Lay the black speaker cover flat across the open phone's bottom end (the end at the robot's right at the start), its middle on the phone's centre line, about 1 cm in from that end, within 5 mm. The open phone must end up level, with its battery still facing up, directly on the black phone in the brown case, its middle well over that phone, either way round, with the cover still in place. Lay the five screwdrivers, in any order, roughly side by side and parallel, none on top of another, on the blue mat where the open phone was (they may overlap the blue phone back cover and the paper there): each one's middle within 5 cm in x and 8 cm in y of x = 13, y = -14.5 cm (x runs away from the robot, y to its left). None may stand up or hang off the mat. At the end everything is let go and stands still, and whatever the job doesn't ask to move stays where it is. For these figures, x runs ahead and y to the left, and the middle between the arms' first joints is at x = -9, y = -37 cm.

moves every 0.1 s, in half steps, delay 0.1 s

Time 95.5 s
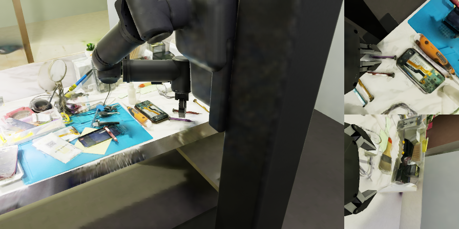C533 R520681630447559561575499566107e598647529 L512700548500600500515500599021e450627511

L502514501500502500506
L501530503500502500506
L500532500500500500505
L500526500
L501518498
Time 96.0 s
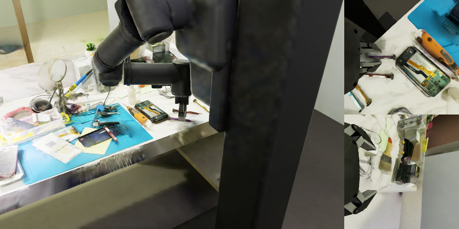C533 R520681630447559561575499566107e598647529 L513705548500600500516500599027e451629510

L498512499
L500506500e499496506
Le498494508
L498498503
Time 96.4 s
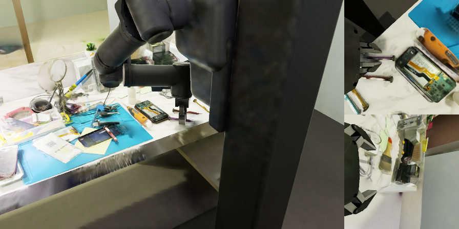C533 R520681630447559561575499566107e598647529 L513707547500600500516500599027e452630509

L499496502
L499498502
hold
hold
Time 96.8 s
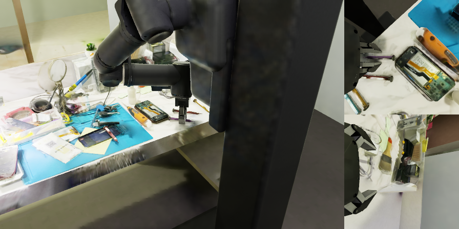C533 R520681630447559561575499566107e598647529 L513707548500600500516500599027e452629510

hold
L499498502500500500492
L499500502500500500492
L500500500500500500484
L500500500498500499486
L500500500498500499489
